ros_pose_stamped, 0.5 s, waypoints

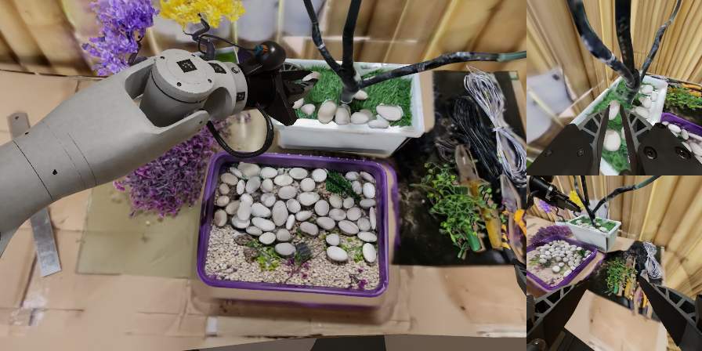R 255 -409 175, 75 31 -59, 38 -93 0, 82. L 551 -106 168, 43 -75 -50, -87 -49 0, 19. Camera 110 -20 827, 38 -1 -92, -2 -100 0
right_pose: {position: {x: 0.2551, y: -0.4093, z: 0.1746}, orientation: {x: -0.874, y: -0.172, z: -0.446, w: 0.089}}
right_gripper: {position: 0.0822}
left_pose: {position: {x: 0.5514, y: -0.1055, z: 0.1680}, orientation: {x: 0.748, y: -0.437, z: 0.431, w: 0.251}}
left_gripper: {position: 0.0193}

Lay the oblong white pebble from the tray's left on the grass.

left_pose: {position: {x: 0.5687, y: -0.1184, z: 0.1432}, orientation: {x: 0.748, y: -0.438, z: 0.430, w: 0.252}}
left_gripper: {position: 0.0127}
